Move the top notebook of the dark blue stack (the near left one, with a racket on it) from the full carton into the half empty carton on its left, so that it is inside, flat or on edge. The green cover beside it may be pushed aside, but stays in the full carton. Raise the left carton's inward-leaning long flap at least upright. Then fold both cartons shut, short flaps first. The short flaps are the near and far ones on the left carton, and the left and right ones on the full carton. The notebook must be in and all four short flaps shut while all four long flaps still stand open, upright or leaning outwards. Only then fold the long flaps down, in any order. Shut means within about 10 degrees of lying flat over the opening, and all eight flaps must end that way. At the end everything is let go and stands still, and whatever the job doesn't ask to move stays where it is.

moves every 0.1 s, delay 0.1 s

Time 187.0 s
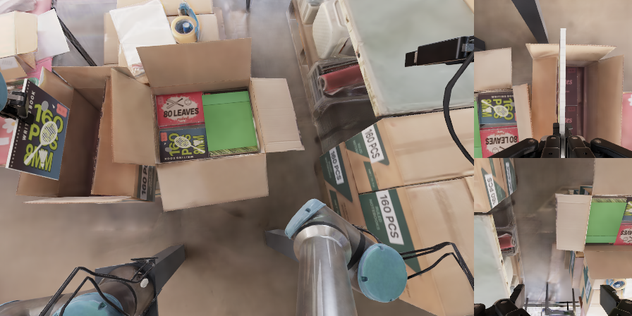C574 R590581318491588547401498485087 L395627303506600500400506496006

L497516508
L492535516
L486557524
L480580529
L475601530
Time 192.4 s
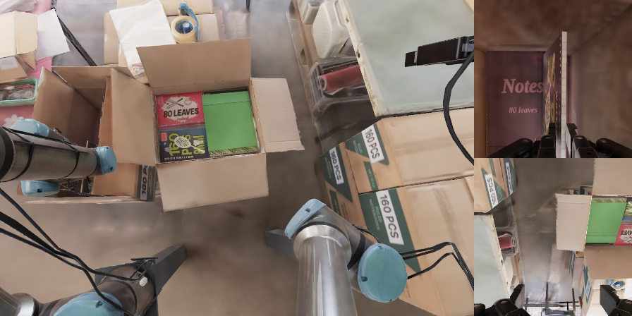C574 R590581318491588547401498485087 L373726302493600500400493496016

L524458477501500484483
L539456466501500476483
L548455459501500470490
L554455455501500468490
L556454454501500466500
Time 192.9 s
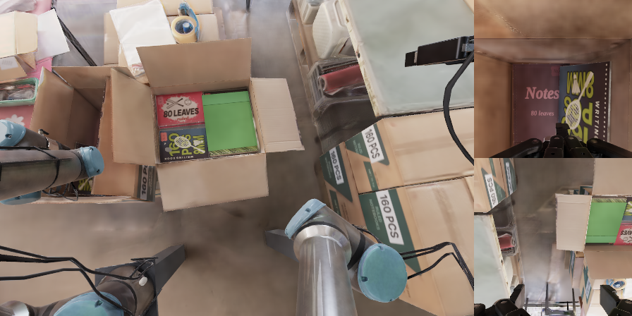C574 R590581318491588547401498485087 L382713294512599500401512496000

L562450465501500474500
L568445477501500482500
L559453488501500490500
L549464494500500495500
L538475497
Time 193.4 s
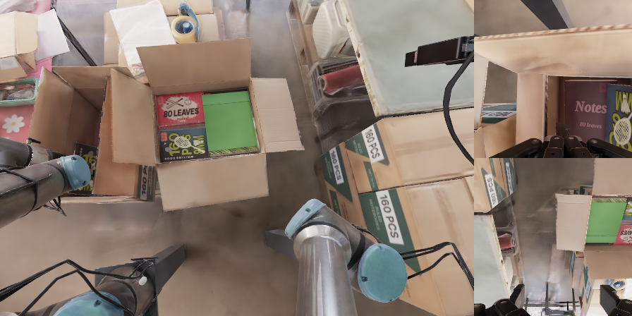C574 R590581318491588547401498485087 L400698286533594502406533496000

L530482498
L526486499
L524488499
L523489500
L523489500
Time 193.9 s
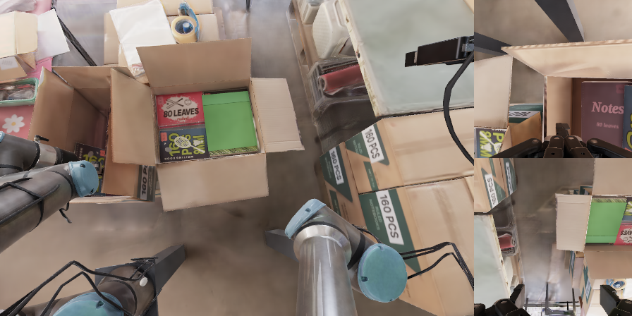C574 R590581318491588547401498485087 L408693286534594501406534496000

L519491500
L519493500
L520494500
L522495500
L523496500
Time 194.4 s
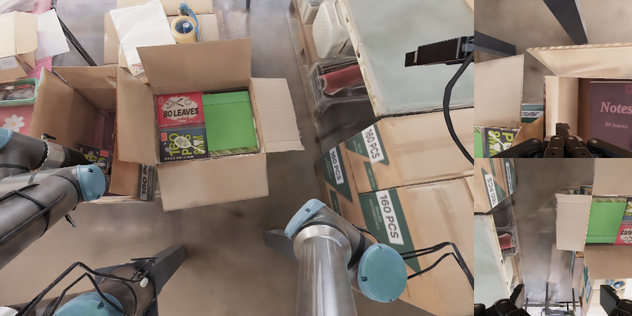C574 R590581318491588547401498485087 L414690286534594501406534496000

L524496500
L525496500
L525496500
L525496500
L520497500
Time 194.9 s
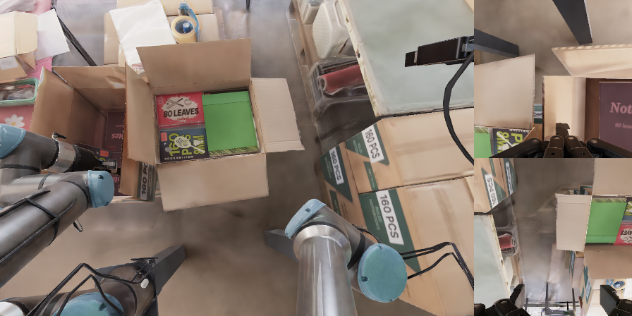C574 R590581318491588547401498485087 L421689286534594501406534496000

L518498500
L516499500
L499489488498501505500
L483479475495501510500
L467470463493501514500
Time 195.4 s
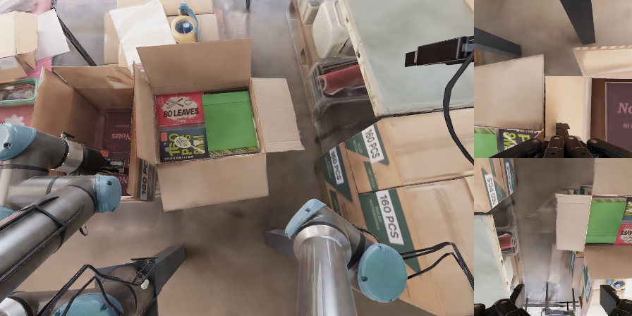C574 R590581318491588547401498485087 L425687286533594501406533496000

L457463455491501517500
L452460451491501519500
L449457449490501520500
L448456449490502520500
L447455448490502520500
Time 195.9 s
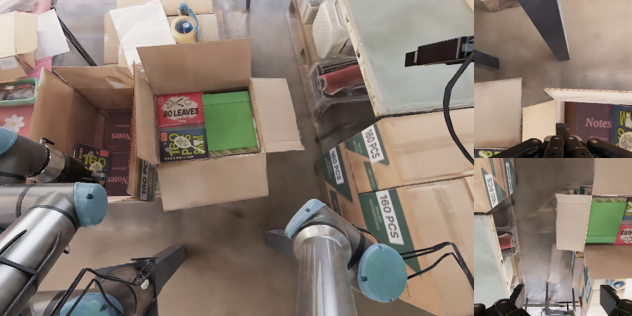C574 R590581318491588547401498485087 L412675272514599491401513495000

L460466460492501515500
L472477472495501511500
L484487484497500506500
L492494492498500503500
L496497497
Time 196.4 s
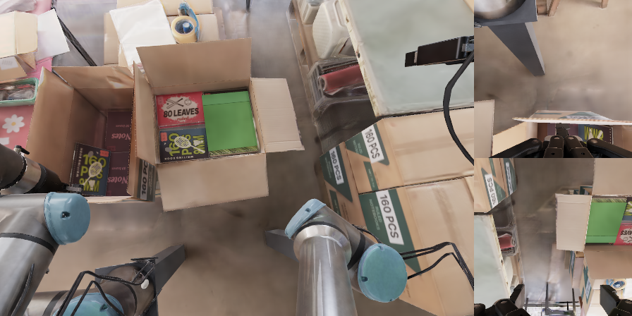C574 R590581318491588547401498485087 L402667262501599485400500496000

L498499499
hold
hold
hold
hold
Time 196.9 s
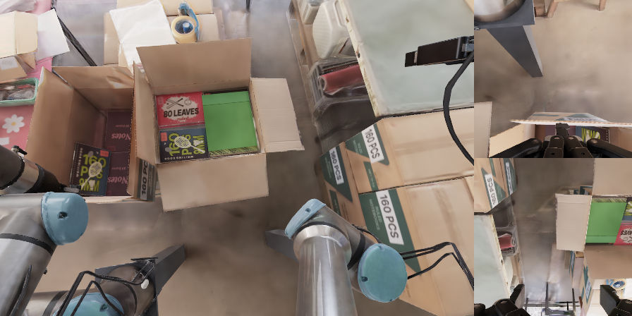C574 R590581318491588547401498485087 L402667262500599484400500495000

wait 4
R502505503499500501500
R509520513496499502500
R517543526492499505500
R526572539487498508500
R531602549482497510500
R525588540484498509500
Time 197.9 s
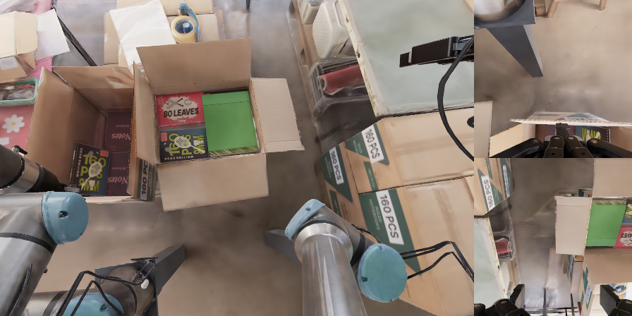C574 R594593325487590541402492484087 L402667262500599484400500495000

R522609540481497510500
R517629536479497511500
R512607526483497509500
R507625521480496510500
R500636512479496510500
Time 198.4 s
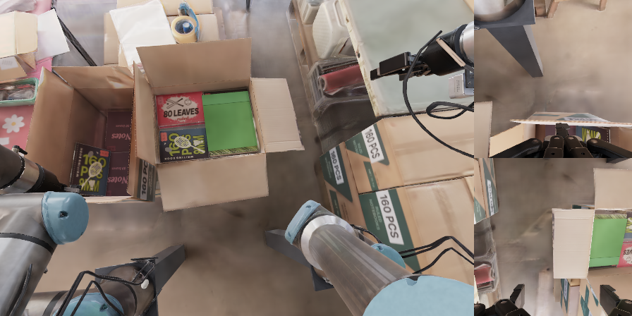C574 R601626337476595522404479484087 L402667262500599484400500495000

R498609507483497508500
R493616500482497509500
R488612493482497508500
R486606488483497508500
R487587487486497506500
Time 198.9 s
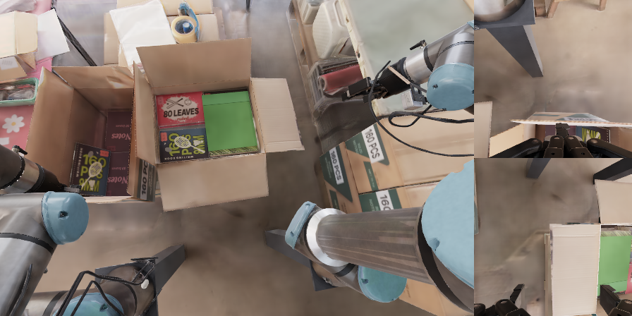C574 R599662338467594503407467486087 L402667262500599484400500495000

R490559489490498504500
R493535492494498503500
R496519496497499502500
R498509498
R499505499
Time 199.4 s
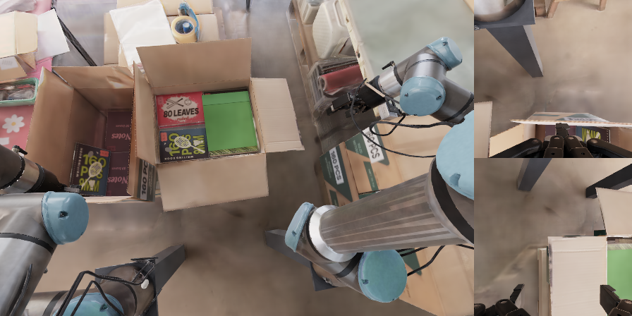C574 R597676335463593494408463487087 L402667262500599484400500495000

R499502499
hold
hold
hold
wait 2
R500504500500500501460 L500505497
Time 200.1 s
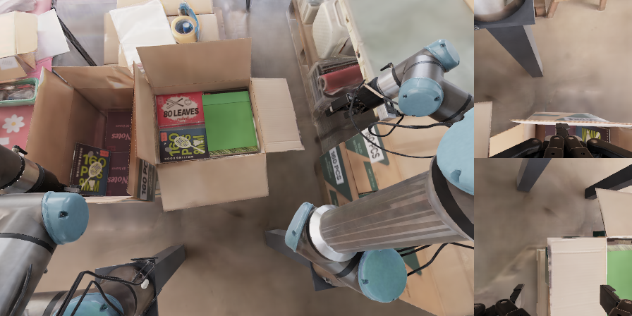C574 R596677335463593494408462487087 L402667262500599484400500495000

R499509500500500502460 L500510494
R498514500499500503460 L501515491
R498517500499500503490 L501519489
R497519500499500504460 L501521488
R497519500499500504460 L500522488
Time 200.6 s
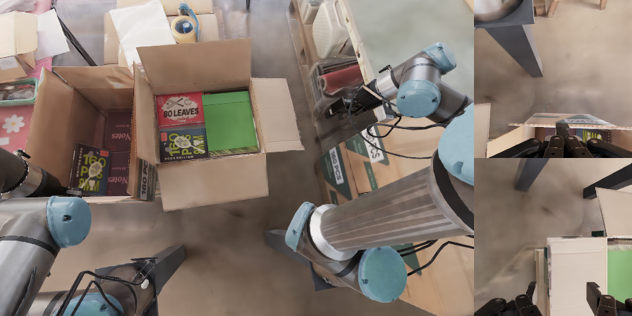C574 R596680335460592493409460487047 L402670260500599484400500495000

R497520500499500504460 L500522488
R497520500499500504460 L500522488
R498516500499500504460 L500518490
R498516499499500504471 L500519491
R498517499500500504486 L500520493
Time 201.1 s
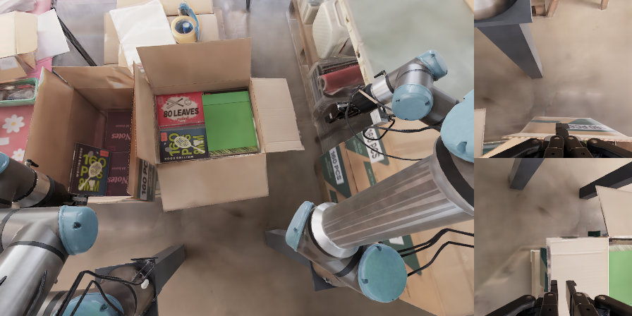C574 R595685335457590493411456488010 L402676257500599484400500495000

R498518499500500504492 L500522494
R497519500499500504495 L500524494
R497520500499500505500 L500524495
R497520500499500505500 L500525495
R497520500499500505500 L500525495
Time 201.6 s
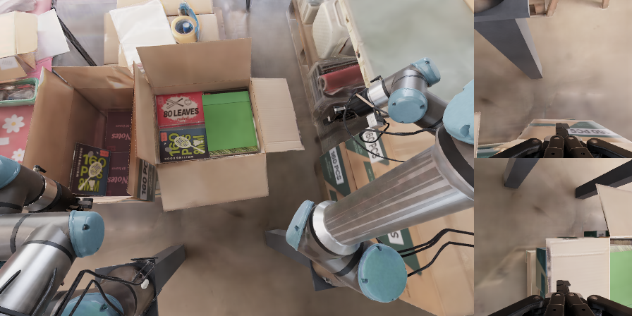C574 R595690335453588492413452488000 L402683255500599484400500495000

R498516500500500504500 L500519496
R498516500500500503500 L500514503
R498516500500500503500 L499508509
R498517500499500504500 L499505516
R498518500499500504500 L499503521
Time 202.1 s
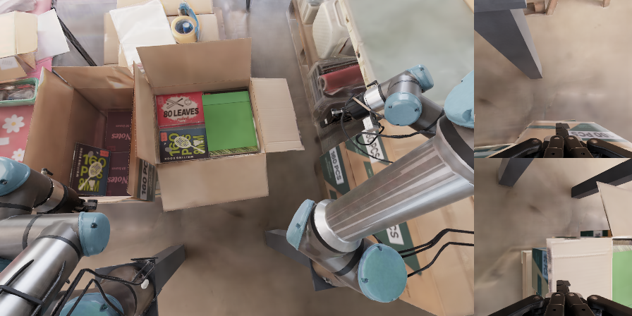C574 R594696335449586492415448488000 L402688256500599484400500495000

R498519500499500505500 L499502523
R498519501499500504500 L499501524
R498520500499500504500 L499501525
R497520500499500504500 L499501525
R498516500500500504500 L500501521
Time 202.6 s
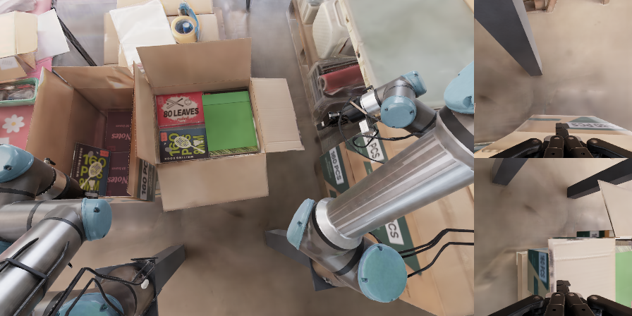C574 R593701334445583491417445489000 L402688262500599484400500495000

R498516501500500504500 L500503520
R498516501500500504500 L500504520
R498517501499500504500 L500506522501500500500
R498519500499500504500 L499507523
R498519500499500504500 L499507524
